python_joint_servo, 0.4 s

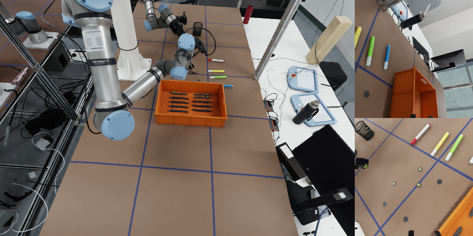R joints 51 -79 118 -54 138 38, 413 -237 285, 2 57 -82, 62 -65 -43, 30. L joints -17 -112 -106 -156 -68 -97, 411 28 249, 61 -70 -38, 0 -48 88, 20. Camera 394 -1140 1009, -1 56 -83, 100 6 3
right.servo_j([0.897, -1.387, 2.051, -0.946, 2.405, 0.659])
right.gripper.move(0.030)
left.servo_j([-0.294, -1.955, -1.847, -2.728, -1.185, -1.690])
left.gripper.move(0.020)

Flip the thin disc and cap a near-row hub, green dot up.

right.servo_j([0.772, -1.206, 1.647, 0.066, 2.198, 0.641])
left.servo_j([-0.279, -2.062, -1.721, -3.175, -1.113, -1.815])
left.gripper.move(0.000)
